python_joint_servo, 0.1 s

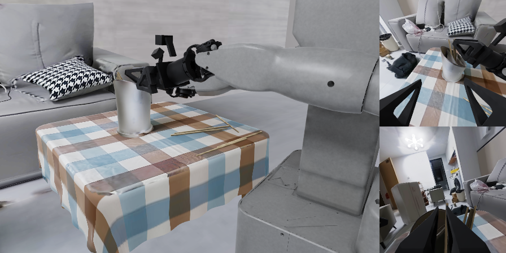R joints -19 -3 39 63 -38 17 43, 600 212 196, 36 88 31, 92 -29 -25, 16. L joints -30 4 3 -125 3 27 -1, 450 259 188, 93 3 -37, 2 -100 -3, 89. Camera -115 792 329, 59 -74 -33, -78 -63 0
right.servo_j([-0.338, -0.045, 0.672, 1.105, -0.663, 0.299, 0.742])
right.gripper.move(0.016)
left.servo_j([-0.523, 0.068, 0.054, -2.181, 0.061, 0.466, -0.013])
left.gripper.move(0.089)

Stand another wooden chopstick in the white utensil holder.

right.servo_j([-0.341, -0.047, 0.673, 1.099, -0.658, 0.315, 0.741])
right.gripper.move(0.018)
